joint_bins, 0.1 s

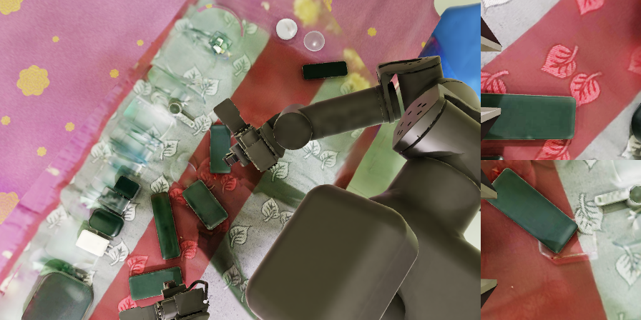R joints -8 -39 51 -100 -94 20 -65, 298 -172 68, 25 -6 -97, -26 -97 0, 81. L joints 27 23 -17 -110 80 8 70, 203 241 62, 15 20 -97, 79 -62 0, 59. Camera 155 28 1224, 11 -15 -98, -80 -60 0

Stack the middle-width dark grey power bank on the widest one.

129 127 128 127 127 128 129 195 124 127 127 132 129 130 128 183
